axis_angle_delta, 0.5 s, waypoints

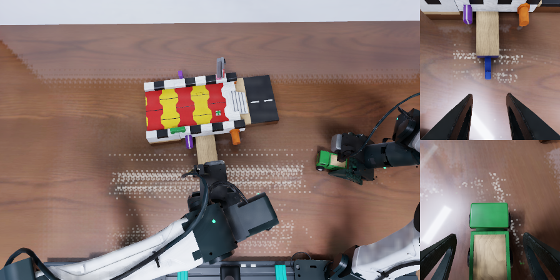R 281 -282 34, 13 59 -79, 97 -23 -1, 74. L 172 39 135, 51 5 -86, 12 -99 1, 40. Camera 54 30 794, 35 2 -93, 0 -100 -2

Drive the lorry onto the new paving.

right position: 0.0 0.0 -0.1; rotation: 0.45 0.89 0.00 0.2; gripper: 5.7
left position: 0.0 0.0 0.0; rotation: -0.36 -0.93 0.01 0.1; gripper: 4.0
